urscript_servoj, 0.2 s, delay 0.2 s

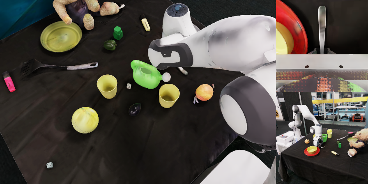R joints -8 24 -13 -116 0 143 26, 569 -223 19, 0 -11 -99, 0 99 -11, 10. Camera 244 245 761, 35 -30 -89, -64 -77 1
servoj([-0.1413, 0.4226, -0.2214, -2.0176, 0.0019, 2.4936, 0.4532])
rq_move(224)

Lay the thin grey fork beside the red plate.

servoj([-0.1431, 0.4155, -0.2194, -2.0193, 0.0068, 2.4855, 0.4487])
rq_move(182)
